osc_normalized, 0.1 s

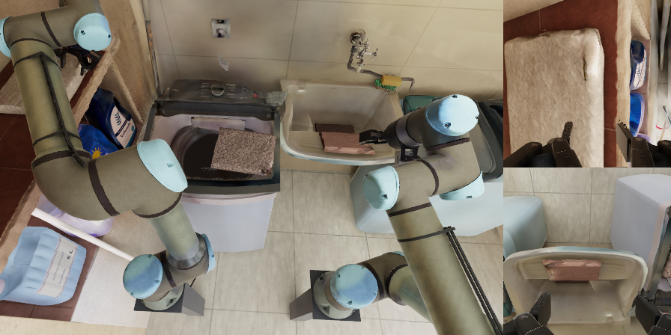R 367 -363 415, 46 1 -89, 1 100 1, 88. L 547 572 488, 1 50 -87, -3 -86 -50, 50. Camera -138 5 1059, 53 0 -85, 4 -100 2

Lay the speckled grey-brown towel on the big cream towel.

[0.000, 0.000, 0.000, 0.000, 0.000, 0.000, -1.00, 0.001, -0.002, 0.002, 0.000, 0.000, 0.000, -0.14]
